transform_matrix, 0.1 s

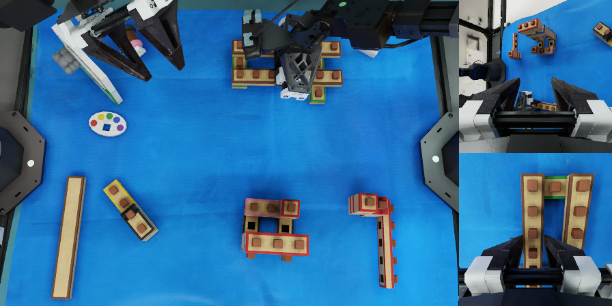R 174 -93 33, -1 26 -97, 100 -1 -1, 31. L 53 99 324, -60 -46 -65, -1 82 -57, 51. Camera -163 15 770, 23 -1 -97, 0 -100 1
right matrix: 0.009 1.000 -0.008 0.174 0.967 -0.007 0.256 -0.093 0.255 -0.010 -0.967 0.033; gripper: 0.031
left matrix: -0.799 -0.011 -0.602 0.053 0.338 0.819 -0.463 0.099 0.498 -0.573 -0.651 0.324; gripper: 0.051

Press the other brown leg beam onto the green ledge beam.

right matrix: 0.009 1.000 -0.008 0.174 0.967 -0.006 0.256 -0.093 0.256 -0.010 -0.967 0.033; gripper: 0.048
left gripper: 0.052
